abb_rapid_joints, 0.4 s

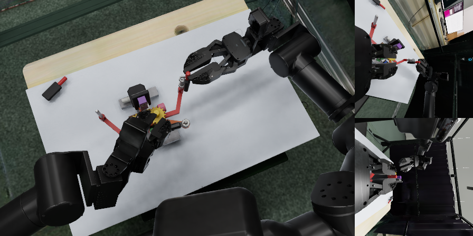R joints -37 -48 38 -78 -60 -4 83, 447 -139 218, -13 99 6, 99 13 -3, 12. L joints -65 56 -61 -144 107 44 45, 365 -12 214, 53 -61 -59, -77 -64 -2, 15. Camera 131 40 1046, 25 -12 -96, -39 -92 1
T_ROB_R: MoveAbsJ [-37.4,-48.4,38.0,-78.4,-59.7,-4.4,83.1], vmax, fine, tool0;
T_ROB_R: g_MoveTo 11.5;
T_ROB_L: MoveAbsJ [-65.0,56.0,-61.2,-143.7,107.4,44.2,45.3], vmax, fine, tool0;
T_ROB_L: g_MoveTo 14.6;

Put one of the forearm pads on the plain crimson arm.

T_ROB_R: MoveAbsJ [-37.1,-47.9,38.2,-77.5,-59.3,-5.1,83.4], vmax, fine, tool0;
T_ROB_R: g_MoveTo 0.0;
T_ROB_L: g_MoveTo 15.6;
